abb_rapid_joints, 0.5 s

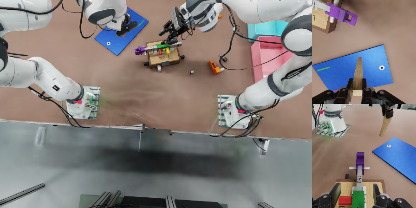R joints 19 11 28 -128 76 142 -121, 346 6 202, -19 76 -62, 97 24 0, 57. L joints -37 -17 -7 -143 20 130 86, 371 247 252, 27 14 -95, -60 80 -6, 16. Camera -246 9 1035, 22 1 -98, 6 -100 0
T_ROB_R: MoveAbsJ [18.6,11.2,28.3,-128.0,75.5,142.3,-120.8], vmax, fine, tool0;
T_ROB_R: g_MoveTo 56.8;
T_ROB_L: MoveAbsJ [-37.0,-17.1,-7.0,-142.7,20.0,130.2,85.7], vmax, fine, tool0;
T_ROB_L: g_MoveTo 16.1;

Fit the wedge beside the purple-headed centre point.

T_ROB_R: g_MoveTo 56.3;
T_ROB_L: MoveAbsJ [-54.1,-28.4,-6.1,-151.6,33.3,131.2,81.5], vmax, fine, tool0;
T_ROB_L: g_MoveTo 0.2;
